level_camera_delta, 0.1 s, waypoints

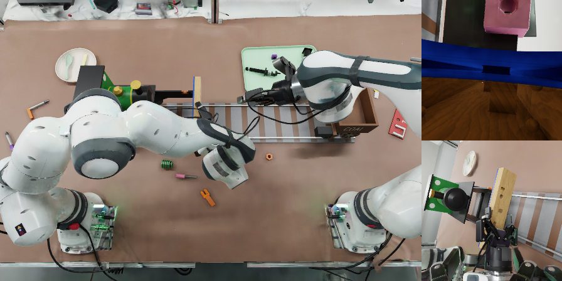R 108 747 418, -79 60 10, 61 75 27, 71. L -58 898 477, -43 11 90, -8 -99 8, 83. Camera 1039, -1 94 35, 100 1 0

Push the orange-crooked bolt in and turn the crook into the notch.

R500500500500501500499 L502501498500502501503
